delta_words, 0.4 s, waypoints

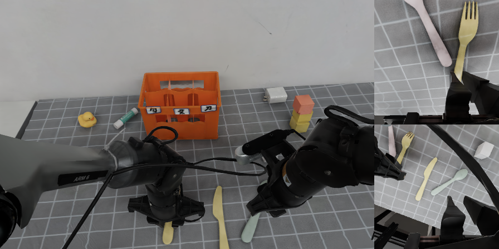R 141 469 225, -7 98 18, 91 -1 42, 31. L -61 555 224, -1 100 -2, 100 1 -8, 19. Camera 568, -3 74 67, 100 4 0

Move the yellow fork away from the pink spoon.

R left 2 down 4 away 3 tipnear 2 cw 8 tipleft 1 open 1 L left 3 up 19 tipaway 0 close 7
